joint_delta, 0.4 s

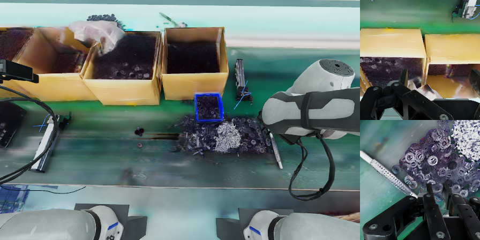R joints -12 -13 10 -165 5 152 40, 354 -322 96, 0 0 -100, 70 71 0, 19. L joints 6 -59 16 -159 7 126 15, 346 427 380, 46 0 -89, -2 100 -1, 88. Camera 67 13 713, 46 1 -89, 3 -100 0

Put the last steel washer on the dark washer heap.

R495586499501480585513481
